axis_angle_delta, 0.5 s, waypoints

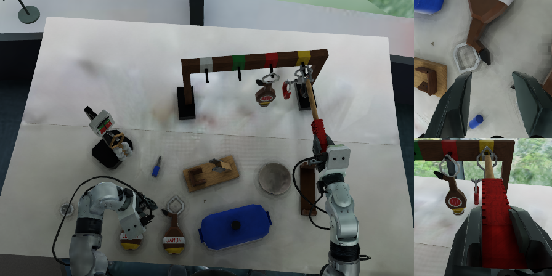R 441 -249 241, 98 15 -16, 15 -99 0, 22. L 261 190 82, -4 -48 -88, -41 81 -43, 38. Camera 73 27 1132, 37 1 -93, 6 -100 1

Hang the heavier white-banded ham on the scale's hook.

right position: 0.0 0.0 0.1; rotation: -0.82 -0.57 0.12 0.2; gripper: 0.0
left position: -0.3 2.9 -1.7; rotation: 0.82 -0.09 -0.56 22.7; gripper: 3.8
